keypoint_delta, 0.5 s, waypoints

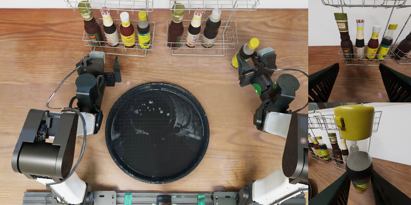R 287 722 418, -32 10 94, 94 -6 33, 41. L -175 763 426, 7 23 97, 100 -1 -8, 91. Camera 896, 0 94 34, 100 0 0

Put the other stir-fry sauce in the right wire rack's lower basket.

R492485516531486511453489485 L500500500504500500496500500
